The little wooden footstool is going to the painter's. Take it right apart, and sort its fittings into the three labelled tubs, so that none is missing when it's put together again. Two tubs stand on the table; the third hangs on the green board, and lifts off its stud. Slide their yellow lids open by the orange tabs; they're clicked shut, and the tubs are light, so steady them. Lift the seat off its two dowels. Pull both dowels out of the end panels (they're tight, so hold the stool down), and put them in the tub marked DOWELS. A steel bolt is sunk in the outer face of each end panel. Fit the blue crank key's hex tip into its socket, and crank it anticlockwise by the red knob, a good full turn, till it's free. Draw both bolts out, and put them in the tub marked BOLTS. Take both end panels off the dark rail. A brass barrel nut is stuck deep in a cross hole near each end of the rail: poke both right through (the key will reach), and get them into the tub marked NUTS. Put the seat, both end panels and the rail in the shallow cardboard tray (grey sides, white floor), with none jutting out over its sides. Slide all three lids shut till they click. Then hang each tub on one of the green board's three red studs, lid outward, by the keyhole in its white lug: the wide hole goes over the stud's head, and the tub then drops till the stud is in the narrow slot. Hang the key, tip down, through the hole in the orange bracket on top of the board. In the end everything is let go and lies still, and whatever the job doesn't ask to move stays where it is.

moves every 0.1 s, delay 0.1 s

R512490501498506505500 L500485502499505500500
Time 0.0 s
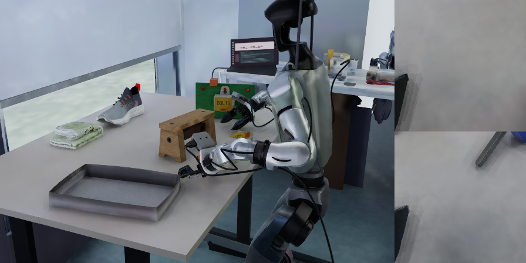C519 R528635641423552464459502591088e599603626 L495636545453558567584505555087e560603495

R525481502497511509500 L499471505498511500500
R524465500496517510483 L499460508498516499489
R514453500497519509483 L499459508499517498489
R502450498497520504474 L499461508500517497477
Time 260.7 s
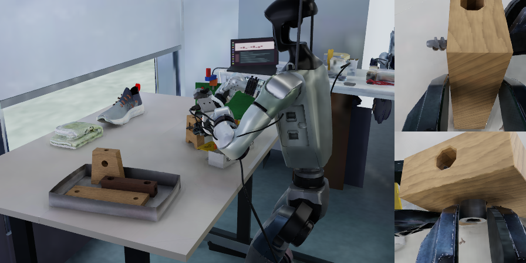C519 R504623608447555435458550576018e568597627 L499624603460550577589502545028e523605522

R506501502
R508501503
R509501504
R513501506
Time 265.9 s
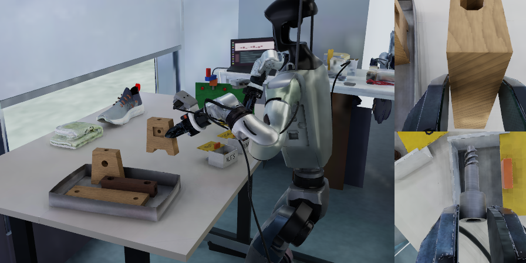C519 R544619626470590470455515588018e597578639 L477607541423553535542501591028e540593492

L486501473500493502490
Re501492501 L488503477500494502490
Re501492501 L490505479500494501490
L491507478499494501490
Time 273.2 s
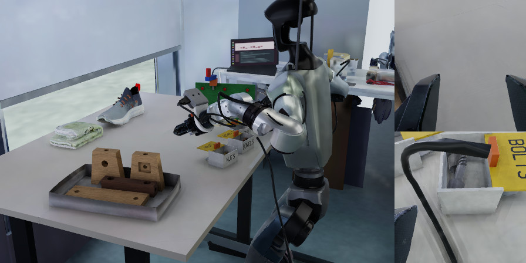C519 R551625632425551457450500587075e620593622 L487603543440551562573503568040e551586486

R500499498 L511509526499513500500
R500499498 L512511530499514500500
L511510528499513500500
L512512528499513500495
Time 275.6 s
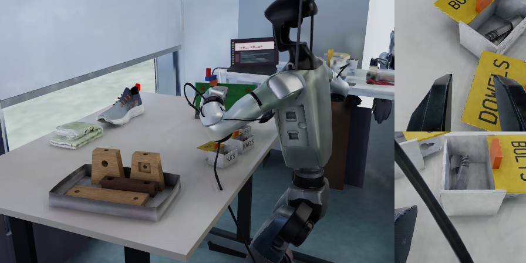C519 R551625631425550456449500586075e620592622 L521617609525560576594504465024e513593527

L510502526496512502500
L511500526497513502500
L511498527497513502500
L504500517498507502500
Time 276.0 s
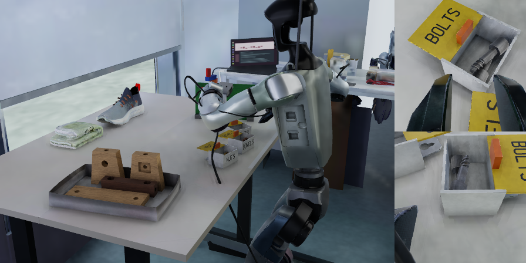C519 R551625631425550456449500586075e620592622 L527617619538563568586502449024e512590540

L503499515499506502500
L504497515499507502500
L505495516500507502500
L502496513499505502500
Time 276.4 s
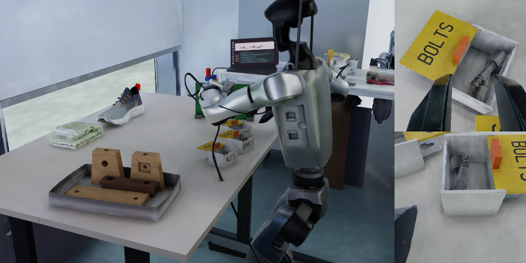C519 R551625631425550456449500586075e620592622 L530618624544565562581501442024e513588547

L502496511500505502500
L502496511500505503500
L502496511500504503500
L503496511500504503500
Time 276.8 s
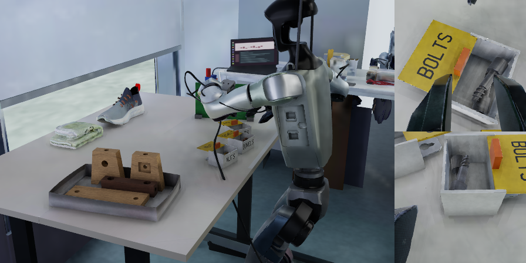C519 R551625631425550456449500586075e620592622 L531618627547565559578500438024e514586551

L502496509500504502500
L500496507501503502500
L499496505
L500496504501501503500
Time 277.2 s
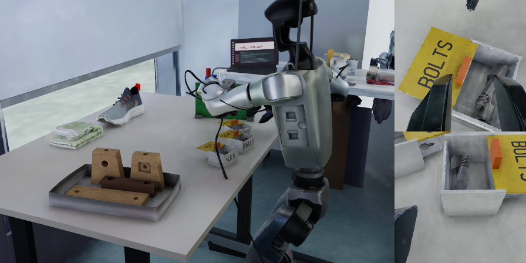C519 R551625631425550456449500586075e620592622 L532618628549566557576499435024e515585554

L501496504
L501496504
L501495504
L500497502
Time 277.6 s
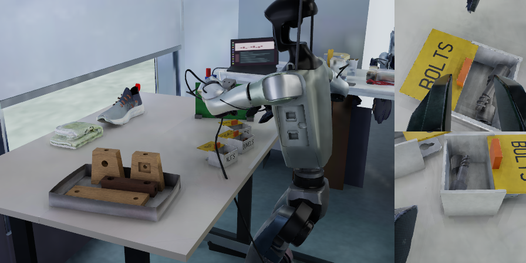C519 R551625631425550456449500586075e620592622 L532617629549566557576500435024e515585555

hold
hold
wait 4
R495507498 L504511509
R490514495 L508523517
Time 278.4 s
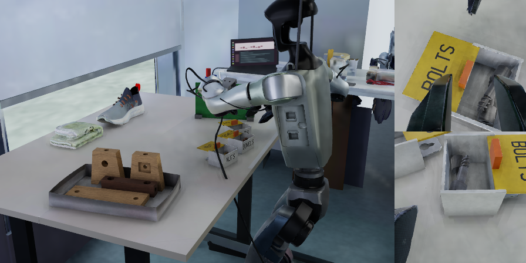C519 R551625631425550456449500586075e620593622 L533617629549567557575501434024e516584556

R491514496500499500500 L506522515
R492518495 L498520507
R490520494 L496518501
R486522491 L499513500
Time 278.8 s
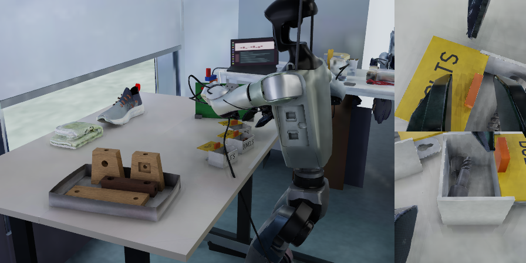C519 R547629629425549455448500586075e617596622 L535623634549567557575501434024e519586560

R485521490 L499507499
R490514493 L500503499
R496508496 L500503499
R500504499501499499460 L501503499
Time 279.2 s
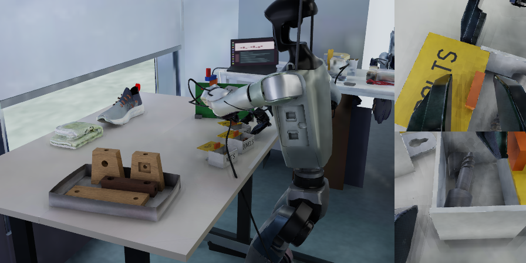C519 R543635626426549455448500586075e614600621 L535625634548567557575502434024e520587560

R500502499501499499460 L501503499
R499502499501499499460
R499501499501499500460
R499501499500499500460
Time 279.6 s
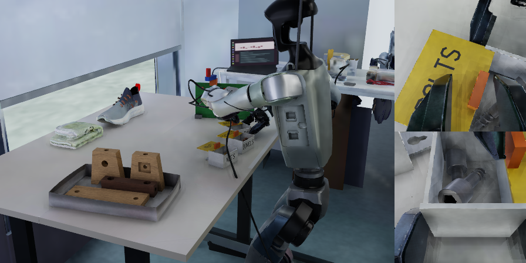C519 R543635626426550455448500586056e613600621 L535626634548567557575501434024e520588560

R500501500500500500460
L504500494
L508500487
L511499482
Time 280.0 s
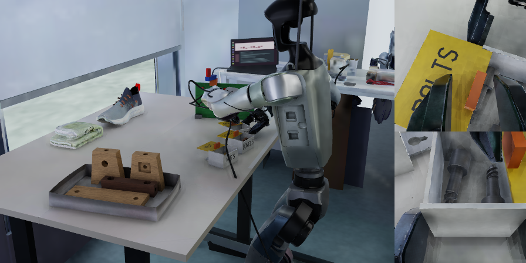C519 R542635626426550455448500585056e613600621 L535626632548567557576502435024e519588558

L514498481
L515497483
L514497485
L512497488
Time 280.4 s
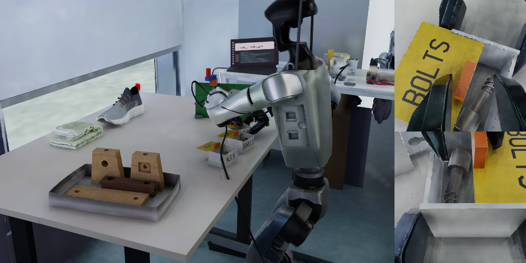C519 R542635626426550455448500585056e613600621 L538627626547567557576502435024e516591552

L508498493
L506498494
L505498494
L505498493
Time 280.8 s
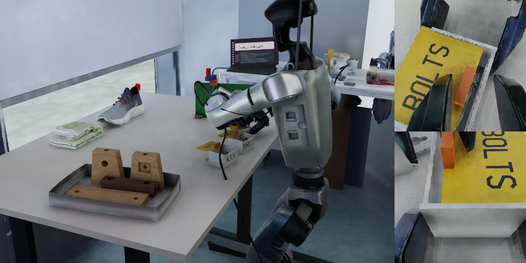C519 R542635626426550455448500585056e613600621 L540626623547567557575503434024e516592549

L505498493
L506498493
L505498494
L503498497
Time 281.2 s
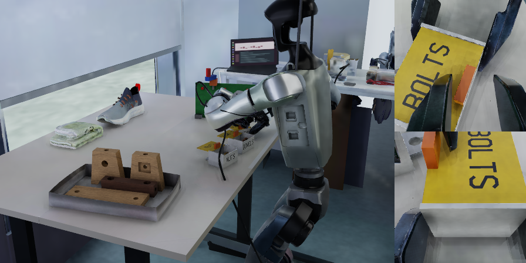C519 R543635626426549454447500585056e613600621 L541626621547567557576503435024e515592547

L503498498
L503498499
L503499499
L503499499
L503499499
